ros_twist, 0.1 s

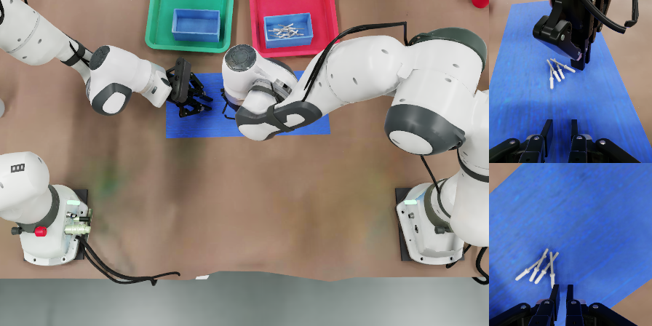R 277 -1 24, -2 0 -100, -60 -80 1, 12. L 314 104 17, -7 -69 -72, -99 11 0, 24. Camera -158 -23 1257, 23 1 -97, 0 -100 -1

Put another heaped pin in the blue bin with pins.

right_twist: {linear: {x: 0.000, y: 0.000, z: 0.000}, angular: {x: 0.00, y: 0.00, z: 0.00}}
right_gripper: {position: 0.013}
left_twist: {linear: {x: 0.000, y: 0.000, z: 0.000}, angular: {x: 0.00, y: 0.00, z: 0.00}}
left_gripper: {position: 0.024}
